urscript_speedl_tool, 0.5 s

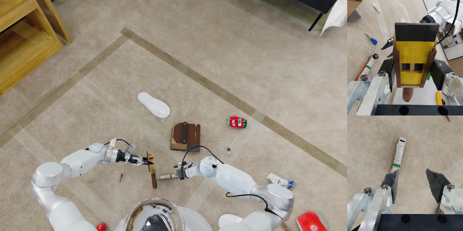R 34 1407 294, -57 82 10, -31 -33 89, 41. L -99 1280 317, 96 26 -12, 15 -82 -55, 44. Camera 1531, 2 90 43, 100 -2 0

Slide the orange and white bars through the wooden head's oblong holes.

speedl(in_tool([-0.030, -0.033, 0.053, 0.19, -0.05, 0.42]), a=5) # right
rq_move(148) # right
speedl(in_tool([0.000, 0.000, 0.000, 0.00, 0.00, 0.00]), a=5) # left
rq_move(255) # left
